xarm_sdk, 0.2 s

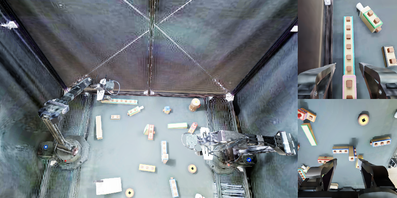R -1 -253 265, 0 30 -95, -100 0 0, 46. L 371 257 84, 0 -54 -84, -100 4 -3, 47. Camera -220 6 1246, 44 0 -90, 3 -100 2
right.set_servo_cartesian([-0.8, -253.4, 264.7, 179.9, 17.3, -90.0])
right.set_gripper_position(644)
left.set_servo_cartesian([370.8, 256.7, 84.4, -178.2, -32.9, -93.0])
left.set_gripper_position(649)

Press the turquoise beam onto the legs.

right.set_servo_cartesian([-0.7, -253.5, 264.4, 179.9, 17.3, -89.9])
right.set_gripper_position(659)
left.set_servo_cartesian([365.0, 247.4, 66.5, -180.2, -33.4, -92.0])
left.set_gripper_position(660)
